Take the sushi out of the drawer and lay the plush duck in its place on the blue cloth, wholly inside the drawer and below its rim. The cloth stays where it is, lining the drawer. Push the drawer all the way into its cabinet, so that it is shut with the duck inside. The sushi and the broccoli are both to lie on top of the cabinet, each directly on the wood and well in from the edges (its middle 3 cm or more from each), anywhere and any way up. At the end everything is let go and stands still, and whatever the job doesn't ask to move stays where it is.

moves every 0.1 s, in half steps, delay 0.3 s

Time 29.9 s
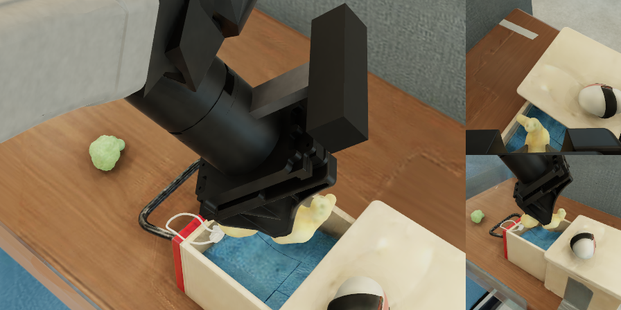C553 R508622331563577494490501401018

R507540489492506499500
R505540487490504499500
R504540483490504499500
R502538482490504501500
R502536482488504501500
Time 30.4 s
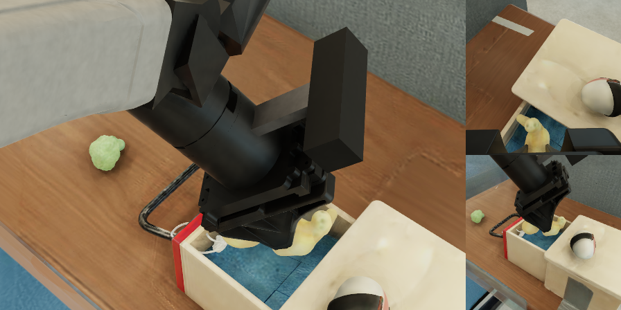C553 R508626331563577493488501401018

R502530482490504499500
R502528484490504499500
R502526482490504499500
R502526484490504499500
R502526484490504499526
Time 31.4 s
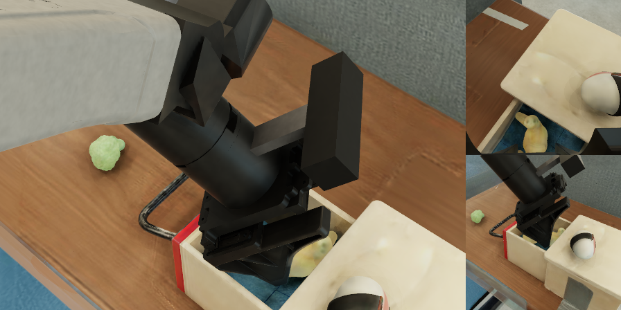C553 R508631329563577488487496401045

hold
hold
hold
hold
hold
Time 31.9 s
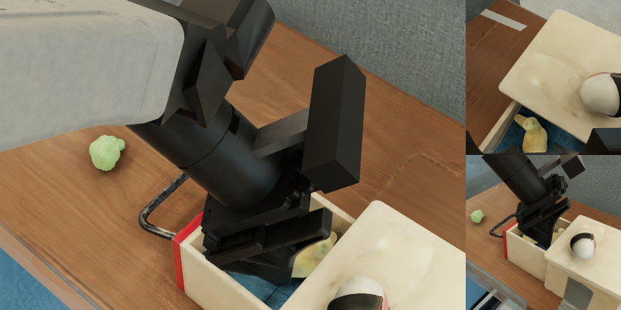C553 R509631329563577488486497401045

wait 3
R493490493496496502500
R488480485491494505500
R482456486491490505500
R477432489491486505500
R461412510496480502500
R447404526500474500500
R428426542502468498500
R422450543502470498500
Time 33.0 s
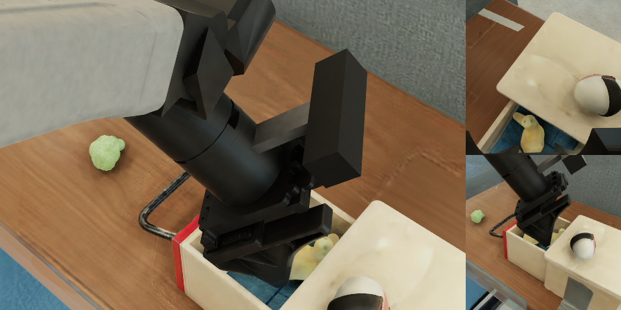C553 R507626328563577487487494401044

R426466536502474498500
R430472538502476498500
R430474544504478498500
R429478550506476497500
R450484536502484498500
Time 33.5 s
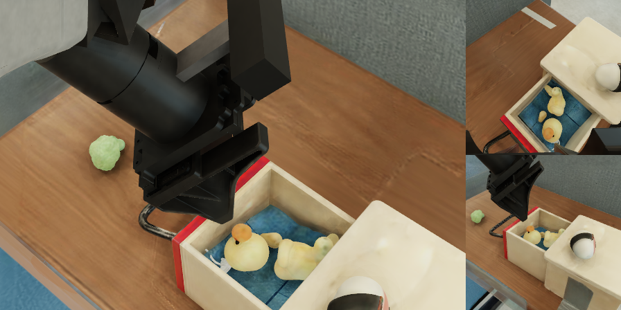C553 R493619338564577503509496400044

R449492534502482498500
R444492540502480498500
R431494552504474498500
R443492549506480499500
R447496550508480499500
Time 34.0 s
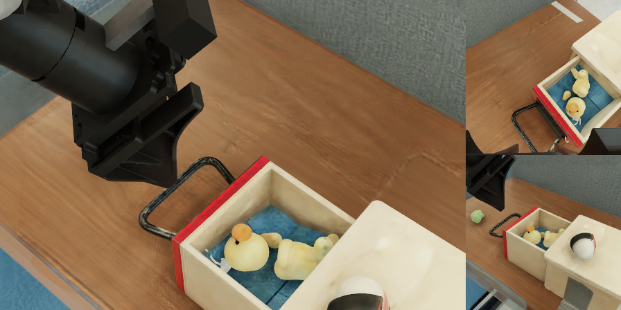C553 R482619346564576513523498403044

R444498557510478499500
R437502563510476499500
R442498559510478501500
R453496551510482501507
R461496545510484501507
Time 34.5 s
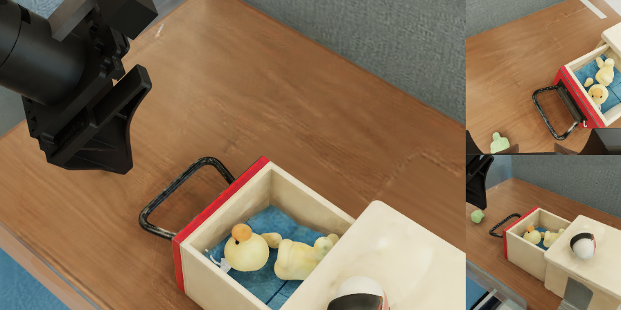C553 R470623352561576521537495407044

R460496541508484499500
R462496538506484499500
R468494534506486499500
R473490533506486499500
R475490529504486500500
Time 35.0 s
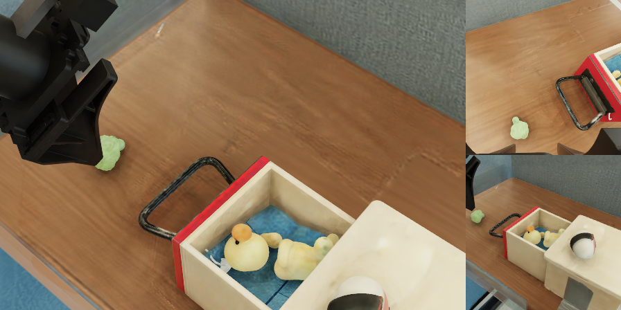C553 R464627357559576527544497410052

R475492525502486500500
R472494521502486500500
R474492521502488500500
R478488521502490500500
R482488518502492500500
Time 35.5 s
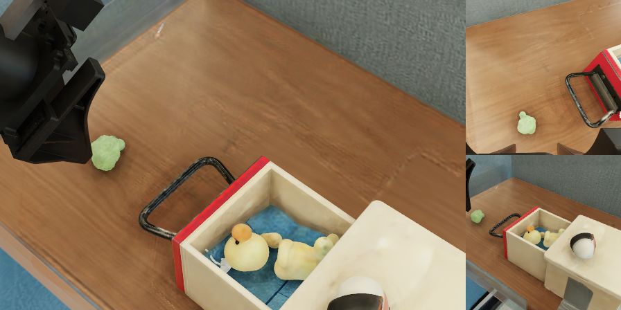C553 R461629358559576528548496412052

R484484518504492500500
R486484518504492500500
R486484518504492500500
R486484518504492500500
R488484515504494500500
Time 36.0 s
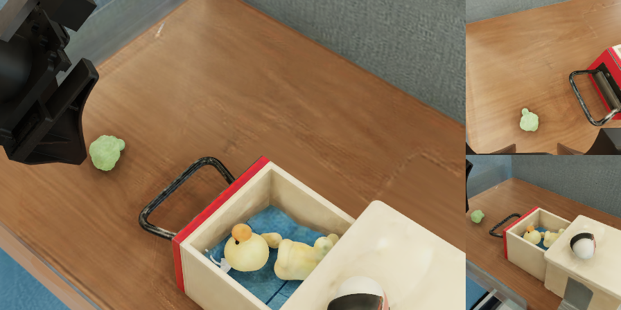C553 R460629359558576529549496413052

R493490511
R498496504
hold
hold
hold
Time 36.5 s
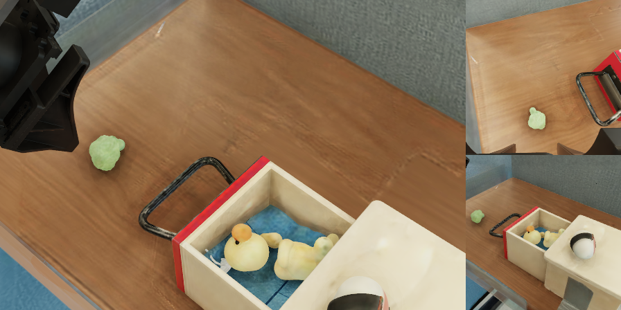C553 R458627361557576532551498414052

R504510520504490502500
R504518540510482503500
R519544544510476503500
R532572533504476502500
R526566515498482502500
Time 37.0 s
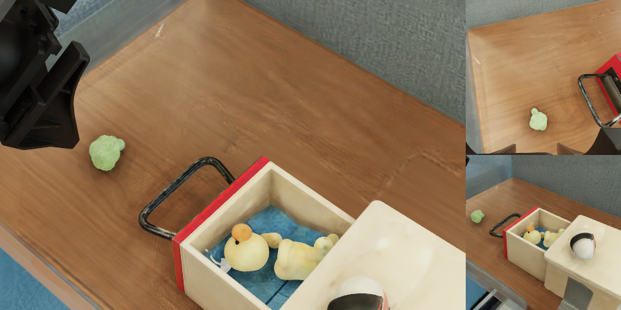C553 R458627364556574537555500417052

R519564506496488504500
R512560501497492506500
R511558491495496507500
R514556478491500505500
R508542477491500505500
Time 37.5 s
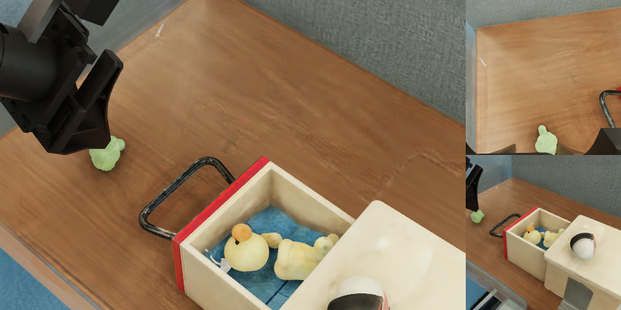C553 R463636368554572543562500422052

R504530479492500505500
R502524482493500507500
R504524479493500507500
R504524479493500507500
R502524480492500505500
